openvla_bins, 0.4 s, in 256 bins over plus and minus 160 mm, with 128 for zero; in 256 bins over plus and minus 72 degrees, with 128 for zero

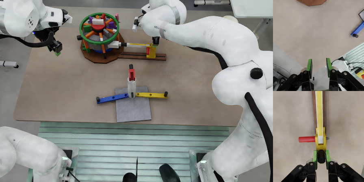R 96 -248 1132, -1 44 90, 5 -90 44, 17. L -353 -172 931, -2 44 90, 80 54 -25, 38. Camera 1036, 1 -44 -90

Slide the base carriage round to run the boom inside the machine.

120 128 128 128 128 128 2 128 128 128 128 128 128 118
